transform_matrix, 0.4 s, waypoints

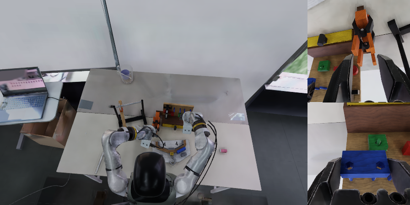R 401 -196 160, 49 -5 -87, 10 99 0, 56. L 312 5 150, 48 -16 -86, 33 94 1, 28. Camera -90 -17 1136, 51 2 -86, 4 -100 0
right matrix: -0.864 0.105 0.492 0.401 0.090 0.994 -0.054 -0.196 -0.495 -0.003 -0.869 0.160; gripper: 0.056
left matrix: -0.814 0.328 0.480 0.312 0.287 0.945 -0.160 0.005 -0.506 0.007 -0.863 0.150; gripper: 0.028

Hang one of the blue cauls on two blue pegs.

right matrix: -0.864 0.104 0.493 0.408 0.085 0.995 -0.059 -0.199 -0.497 -0.009 -0.868 0.160; gripper: 0.014
left matrix: -0.814 0.328 0.480 0.312 0.286 0.945 -0.161 0.005 -0.506 0.007 -0.862 0.150
